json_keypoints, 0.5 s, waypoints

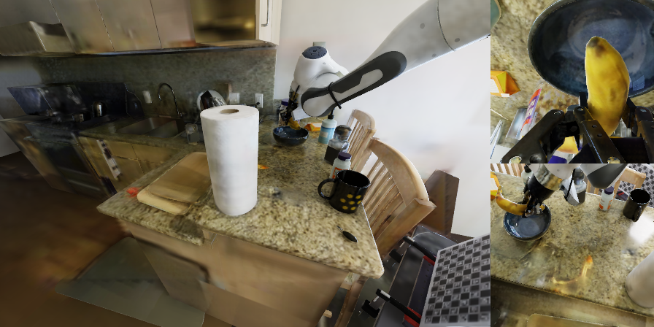R 768 -114 122, 44 -39 -81, 48 86 -15, 39. Camera 280 559 378, 67 -52 -53, -63 -78 -2
{"arm": {"points": [714.4, -67.9, 219.2, 753.3, -140.0, 126.6, 781.9, -88.7, 117.7]}}

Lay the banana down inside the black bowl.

{"arm": {"points": [721.9, -70.2, 220.4, 762.7, -142.0, 128.4, 791.5, -90.8, 120.4]}}
